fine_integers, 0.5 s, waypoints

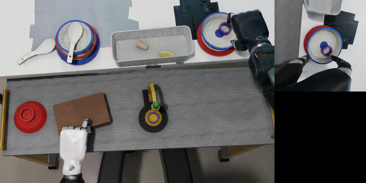R 600 -265 115, 28 9 -95, 94 19 29, 46, tips -3 85 170, -4 152 178, -13 98 123, -34 102 116, -48 104 110. L 371 174 -77, 61 -14 -78, 76 -16 62, 51, tips 2 113 135, 1 187 137, 10 127 91, 27 127 89, 49 130 87. Camera 172 20 1004, 28 -1 -96, -4 -100 0
59964,-26484,11478,18704,22903,3794,4595,-314,8514,17005,-391,15163,17821,-1333,9792,12310,-3357,10152,11610,-4802,10364,10986,37103,17359,-7657,19883,16066,5549,5057,165,11280,13466,110,18741,13701,974,12698,9074,2728,12723,8923,4877,12996,8696

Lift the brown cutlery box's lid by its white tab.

46169,-28734,13608,16999,21771,6116,5862,-315,8277,17040,-391,15428,17820,-1333,9792,12310,-3357,10153,11610,-4802,10364,10986,37594,17153,-5214,20548,16271,5618,3754,201,11535,13413,102,18350,13756,974,12698,9074,2728,12723,8921,4876,12996,8694
